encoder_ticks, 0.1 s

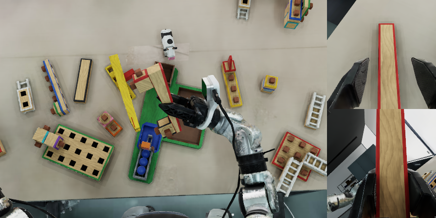R joints -42 -21 7 19 71 41 57, 323 2 205, 18 89 41, 75 15 -65, 31. L joints -34 65 14 41 -41 56 -8, 318 459 60, 64 31 -70, 47 -88 4, 55. Camera 78 5 928, 31 -1 -95, -2 -100 0
1567,1809,2129,2261,2855,2518,2691,31,1665,2789,2205,2512,1585,2686,1961,55

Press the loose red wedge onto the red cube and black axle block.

1567,1809,2129,2261,2855,2518,2691,0,1607,2761,2149,2633,1640,2594,1915,55
